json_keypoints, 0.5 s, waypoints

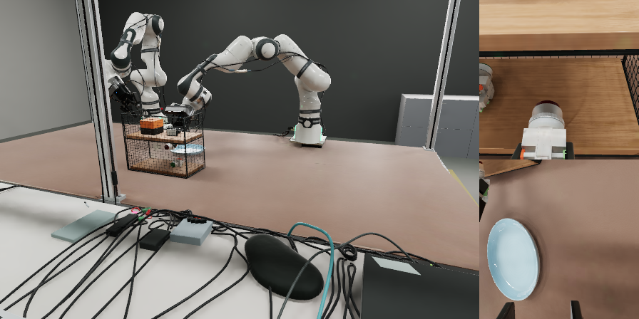R 379 -337 200, 2 65 -76, -2 -76 -65, 45. L 514 -40 82, 79 1 -62, 0 -100 -2, 31. Camera 1808 819 468, -89 -35 -29, -36 93 0
{"right": {"points": [376.0, -415.1, 290.7, 379.5, -312.4, 220.7, 377.9, -361.4, 178.6]}, "left": {"points": [419.9, -41.8, 155.8, 514.1, -66.0, 81.0, 514.2, -14.9, 82.1]}}

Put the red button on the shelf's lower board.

{"right": {"points": [376.0, -415.0, 290.6, 379.4, -312.4, 220.7, 377.9, -361.4, 178.6]}, "left": {"points": [514.7, -44.4, 118.0, 611.3, -55.5, 47.0, 611.6, -35.3, 47.1]}}
